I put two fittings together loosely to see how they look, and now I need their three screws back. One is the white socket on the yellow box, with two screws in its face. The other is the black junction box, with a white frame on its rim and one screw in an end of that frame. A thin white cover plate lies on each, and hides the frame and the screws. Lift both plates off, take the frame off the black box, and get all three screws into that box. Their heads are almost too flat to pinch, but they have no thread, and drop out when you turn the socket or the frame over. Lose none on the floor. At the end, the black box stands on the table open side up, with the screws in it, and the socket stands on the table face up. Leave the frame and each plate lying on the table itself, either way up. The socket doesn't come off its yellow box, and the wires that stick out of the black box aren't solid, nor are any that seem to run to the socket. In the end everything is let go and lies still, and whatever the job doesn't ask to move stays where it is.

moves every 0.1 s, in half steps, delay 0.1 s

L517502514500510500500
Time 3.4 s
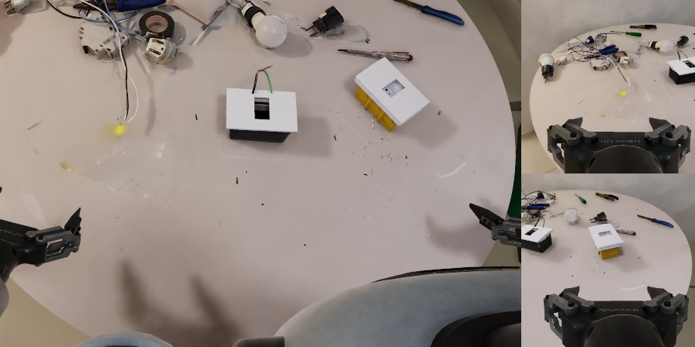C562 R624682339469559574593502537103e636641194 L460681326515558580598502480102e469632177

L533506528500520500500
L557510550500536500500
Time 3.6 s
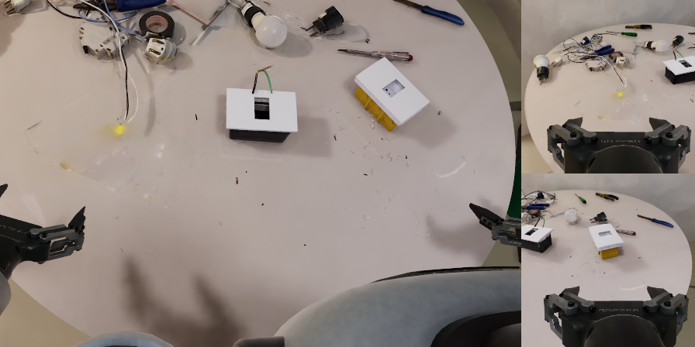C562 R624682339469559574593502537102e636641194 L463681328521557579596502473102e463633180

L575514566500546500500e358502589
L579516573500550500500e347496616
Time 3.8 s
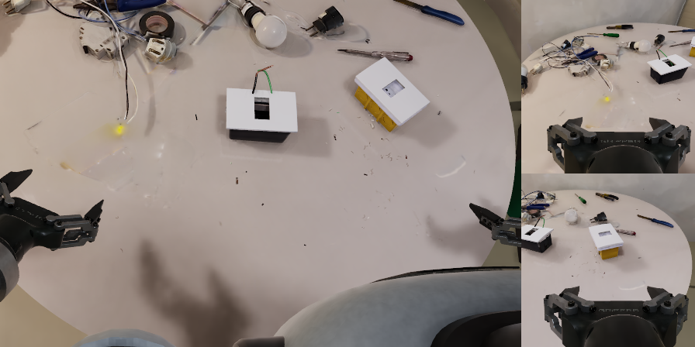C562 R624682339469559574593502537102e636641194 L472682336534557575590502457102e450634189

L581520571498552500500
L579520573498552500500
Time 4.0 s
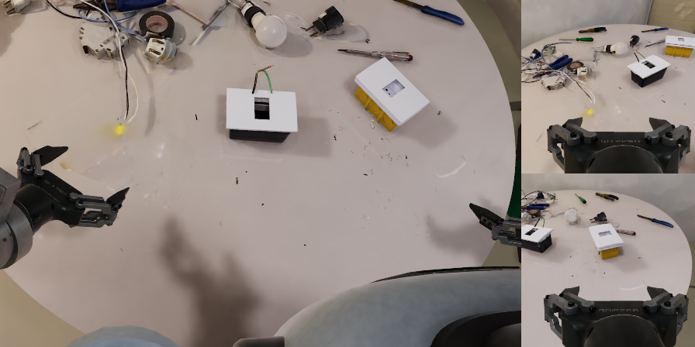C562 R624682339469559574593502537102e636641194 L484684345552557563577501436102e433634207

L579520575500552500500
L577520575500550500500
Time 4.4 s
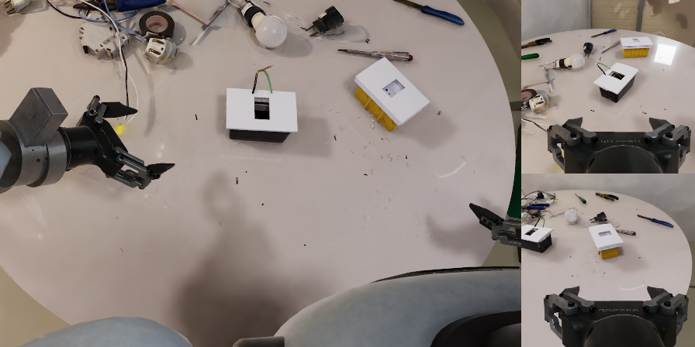C562 R624682339469559574593502537102e636641194 L501687357571556542550501414102e422635239

L572522580498550502500
L578516583500548498500
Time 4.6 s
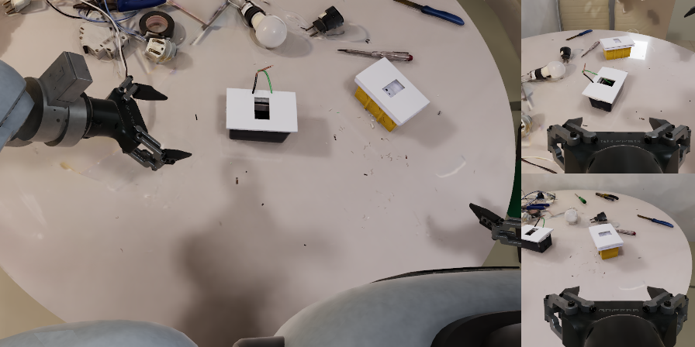C562 R624682339469559574593502537102e636641194 L512689366579557523527501404102e426642262

L574518580500548500500
L553514566498536502500
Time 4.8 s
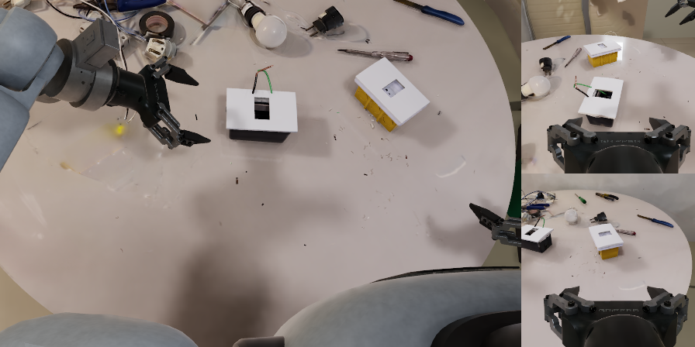C562 R624682339469559574593502537102e636641194 L519690371582557511513501401102e432645275

L537510552498524500500
L513510528498512500500
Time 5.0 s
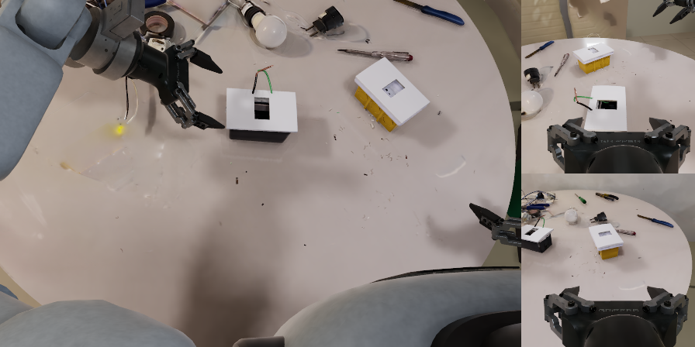C562 R624682339469559574593502537102e636641194 L523691376582557503503501400102e438645286

L501506510e498484518
L494504501e488486503
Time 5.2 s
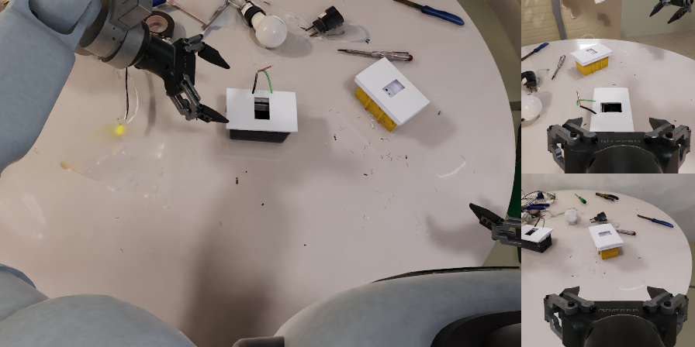C562 R624682339469559574593502537102e636641194 L524691378583556501501500400102e439645290

L496502502
hold
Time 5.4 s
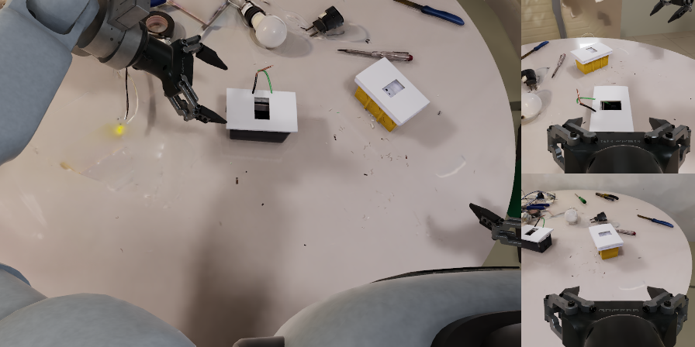C562 R624682339469559574593502537102e636641194 L524691378582557501502500400102e439644290

hold
hold
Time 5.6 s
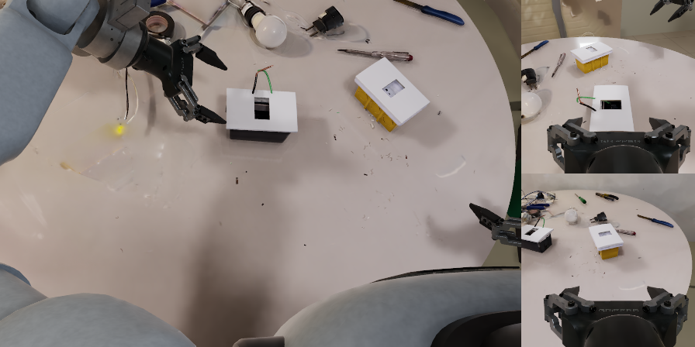C562 R624682339469559574593502537102e636641194 L524692378582557501502500400102e439644290

L524514505
L547530509
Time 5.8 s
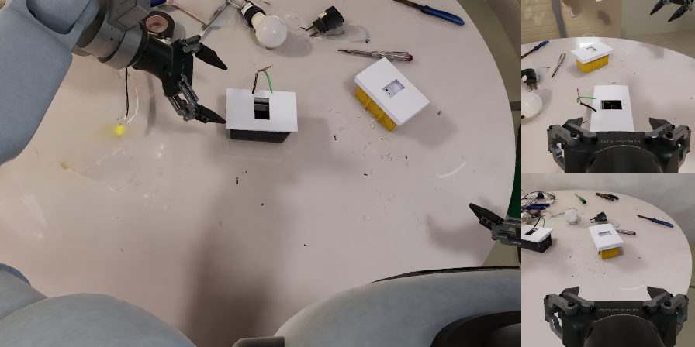C562 R624682339469559574593502537102e636641194 L525692379582557502502501400102e440644291

L568546505
L568552503e528512517
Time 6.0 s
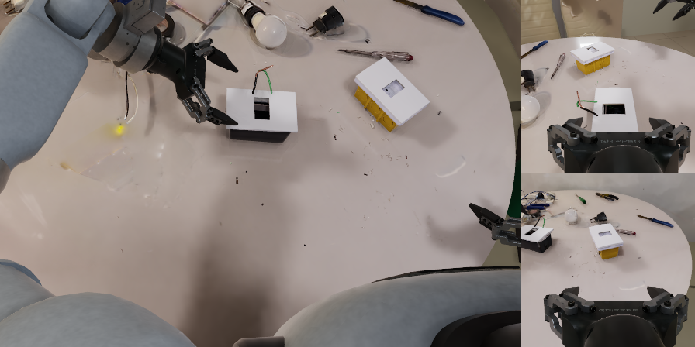C562 R624682339469559574593502537102e636641194 L534698380582557502502501400102e444647293

L553544498e517506514
L532530497
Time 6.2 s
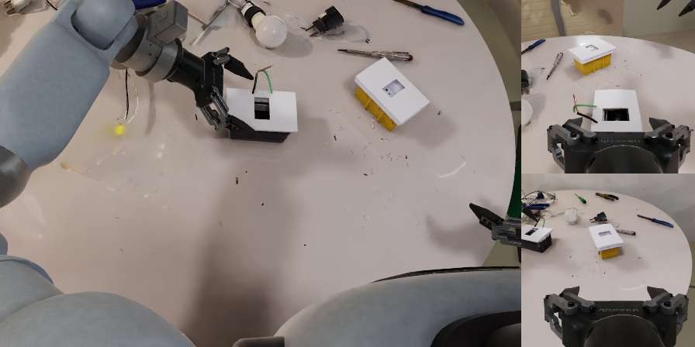C562 R624682339469559574593502537102e636641194 L538701379582557501501500400102e445647294

L514512501
L504504500
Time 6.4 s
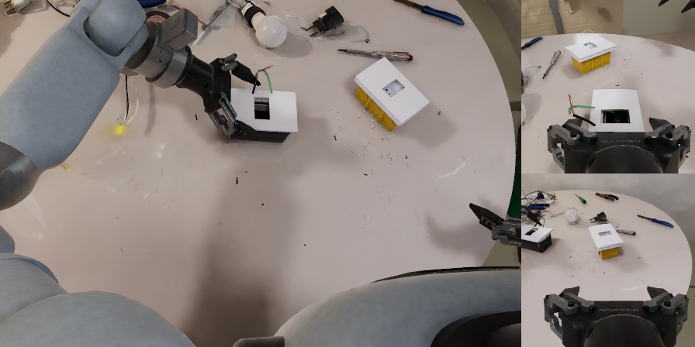C562 R624682339469559574593502537102e636641194 L540703379583556501501500400102e446648294

hold
hold
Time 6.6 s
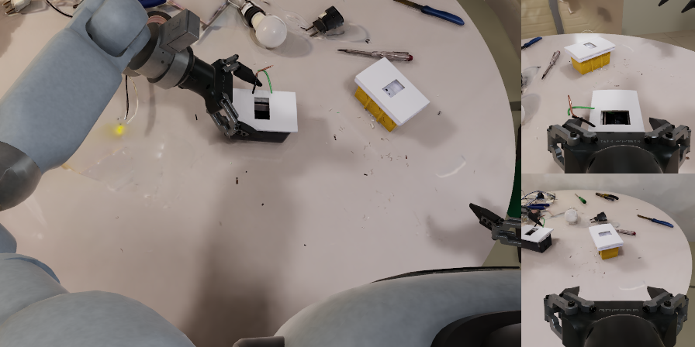C562 R624682339469559574593502537102e636641194 L540703379582557501501500400102e447648294

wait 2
L500502500500498502460
L500500500500498502460
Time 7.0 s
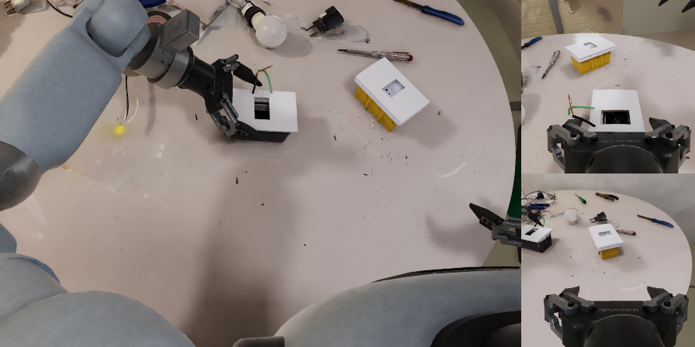C562 R624682339469559574593502537102e636641194 L540703380582557502502500400092e446648294

L500500498500500500470
L500502498500500500483
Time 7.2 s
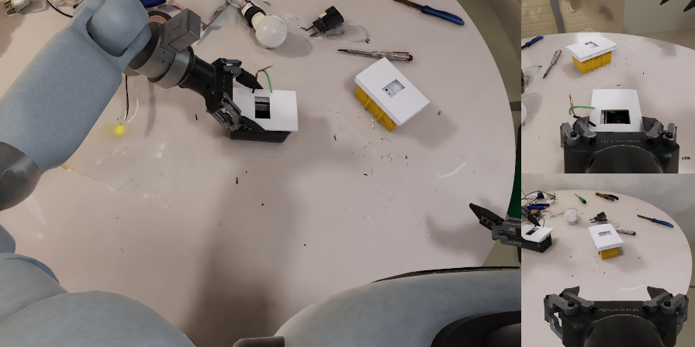C562 R624682339469559574593502537102e636641194 L540703380582557502502501400080e446648294

L500502498500500500483
L500500498500500500483
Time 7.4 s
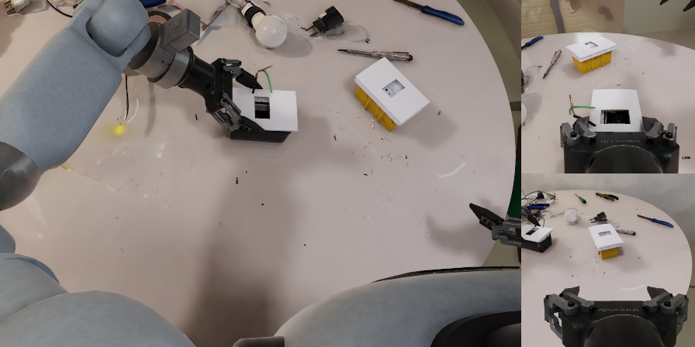C562 R624682339469559574593502537102e636641194 L540703380582557502502501400080e446647294

L493476489
L486450478
L464460440
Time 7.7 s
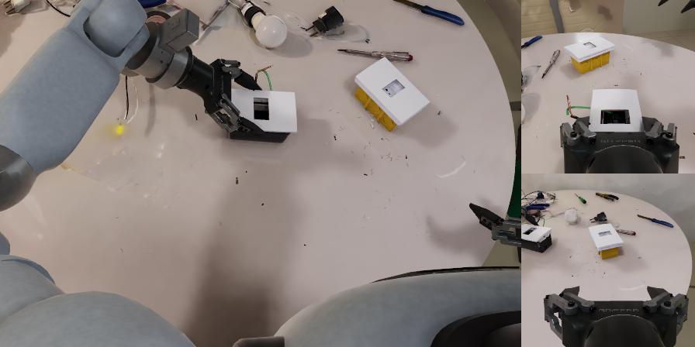C562 R624682339469559574593502537102e636641194 L538699377582558502503500400080e442646291

L446484402
L439516389
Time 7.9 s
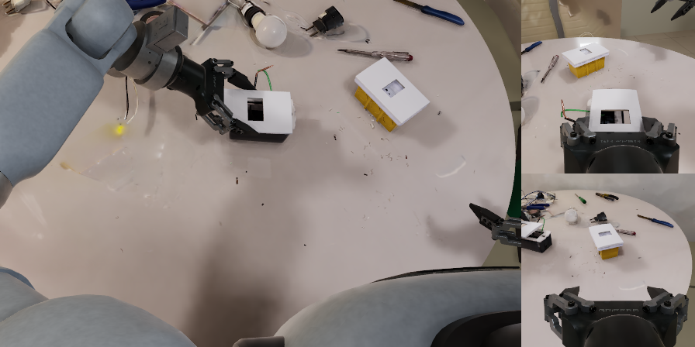C562 R624682339469559574593502537102e636641194 L531698368582558502503500400080e436645283

L449522398500504498490
L467558432
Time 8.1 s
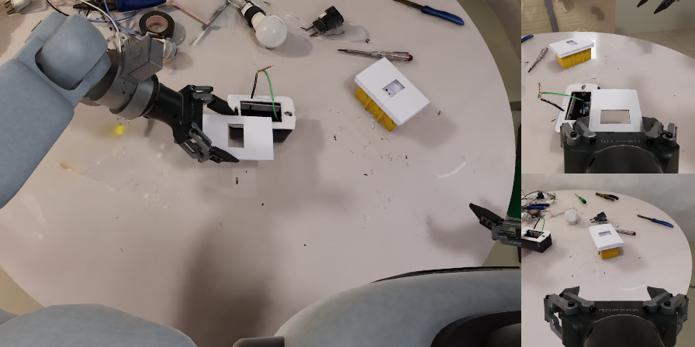C562 R624682339469559574593502537102e636641194 L525702356582557501501500400080e430643273

L484590466
L496576485
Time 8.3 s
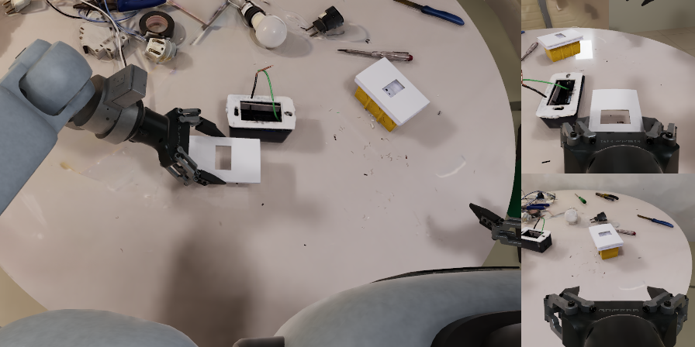C562 R624682339469559574593502537102e636641194 L524708353582557501501501400080e429644271

L496552496
L500520504
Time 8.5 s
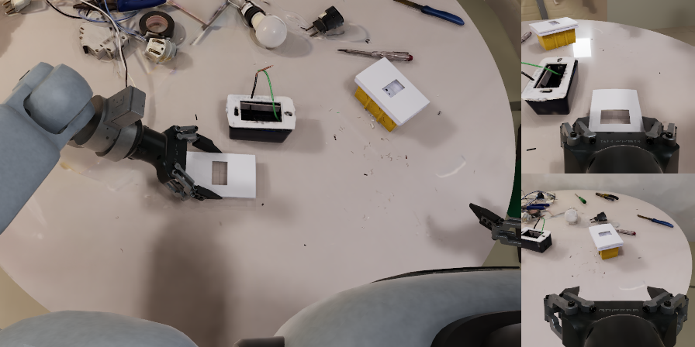C562 R624682339469559574593502537102e636641194 L524714353582557501501500400080e431646270

L500506502
hold
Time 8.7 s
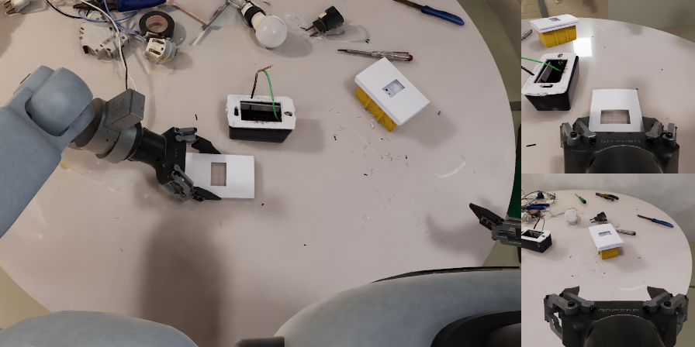C562 R624682339469559574593502537102e636641194 L524715353582557501501500400080e431646270

hold
L500500500502500500523
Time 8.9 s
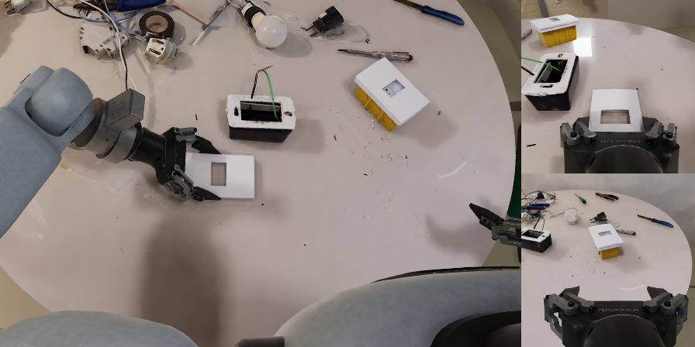C562 R624682339469559574593502537102e636641194 L524715353582557501501500400081e431646270

L500500500502500500523
L500476500500500500518
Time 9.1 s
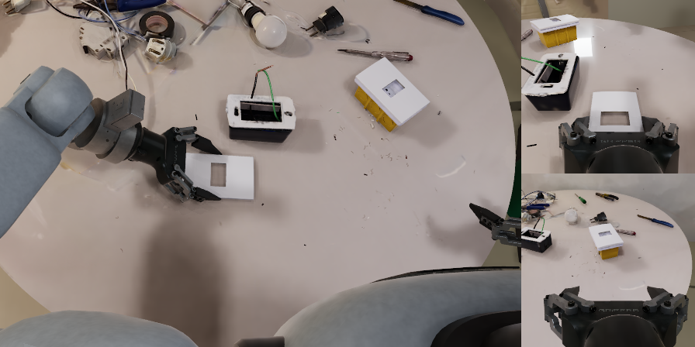C562 R624682339469559574593502537102e636641194 L524714352582557501501500400098e431646270

L500452500500500500506
L500420516502500496500
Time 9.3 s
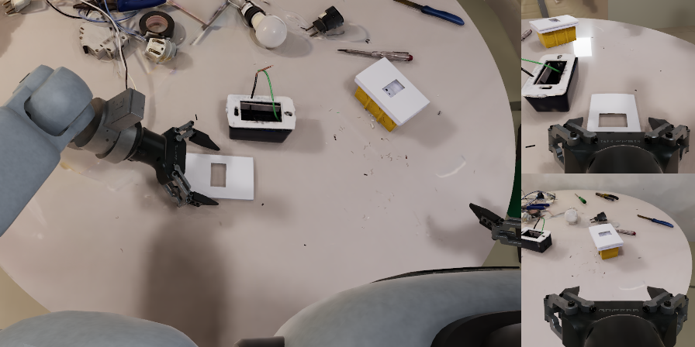C562 R624682339469559574593502537102e636641194 L523711352582557501501499400101e430645270

L501400530503500494500
L499430570503498488500
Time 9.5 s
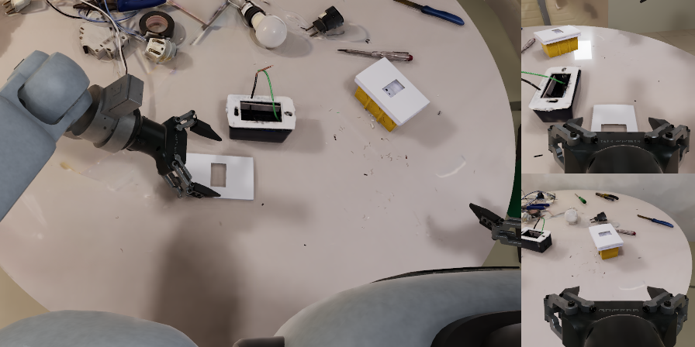C562 R624682339469559574593502537102e636641194 L524701355583555501501499400101e429643272

L497466600502496482500
L494490614500492482500
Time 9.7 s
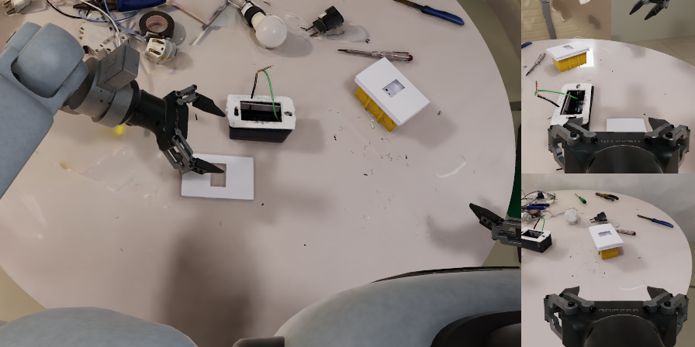C562 R624682339469559574593502537102e636641194 L525697364587549501501500400101e433644278

L488494617500492482500
L488494595499494486500
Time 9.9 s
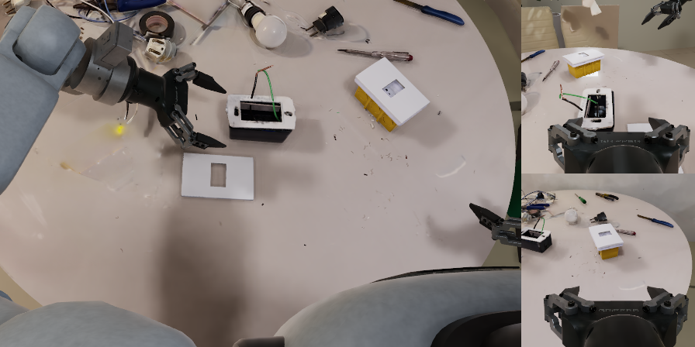C562 R624682339469559574593502537102e636641194 L524695378591542503503500400101e440646287

L488498575499494490500
L492500541499496494500e513488532
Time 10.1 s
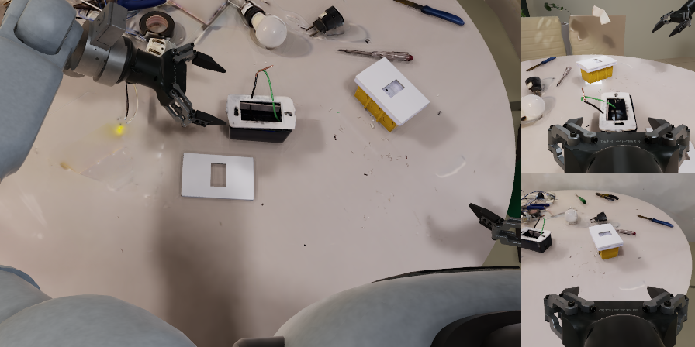C562 R624682339469559574593502537102e636641194 L524695384592539504505500400101e443646293

L496502516e497488512
L494506501
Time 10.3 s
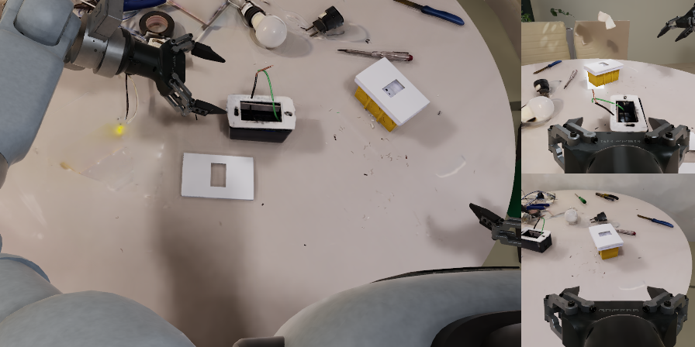C562 R624682339469559574593502537102e636641194 L523695385592538505505499400101e443645294

hold
L498498502
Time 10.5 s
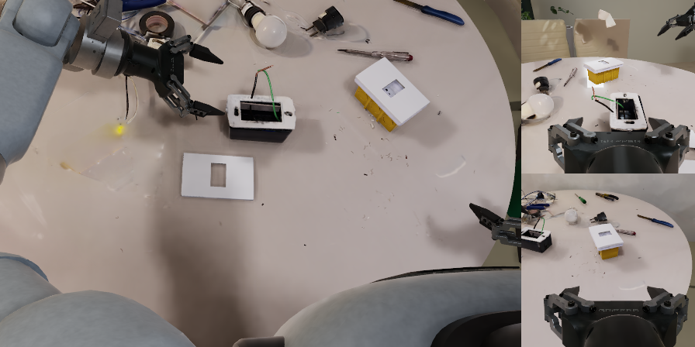C562 R624682339469559574593502537102e636641194 L523695385592539505505499400101e443645294

L498498502
hold
hold
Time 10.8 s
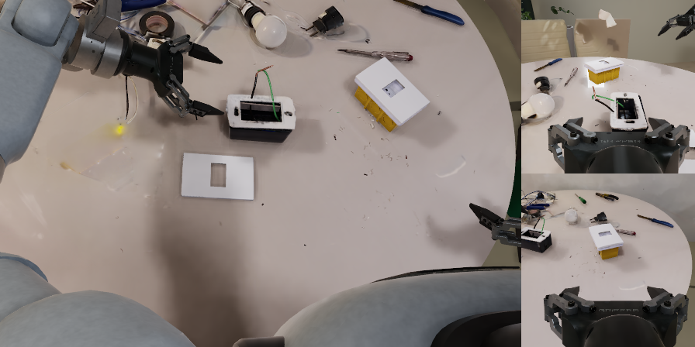C562 R624682339469559574593502537102e636641194 L523695385592539505506499400101e443645294

hold
L514502501502500500460
L526508503502500500460
